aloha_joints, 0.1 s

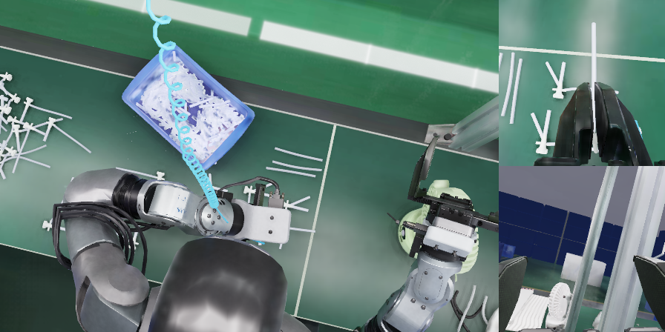R joints -16 -13 -31 -51 11 25 18, 292 -222 341, 89 7 46, -5 -97 25, 82. L joints -54 44 -47 -46 -71 71 11, 165 -33 87, 13 -68 -73, -99 -14 -5, 3. Camera 108 0 954, 16 5 -99, 27 -96 0
[-0.948, 0.767, -0.817, -0.808, -1.247, 1.239, 0.199, 0.04, -0.272, -0.232, -0.539, -0.895, 0.195, 0.429, 0.306, 1.00]

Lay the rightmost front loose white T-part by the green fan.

[-1.117, 0.442, -0.921, -0.369, -1.207, 1.327, 0.218, 0.00, -0.272, -0.232, -0.539, -0.895, 0.195, 0.429, 0.306, 1.00]
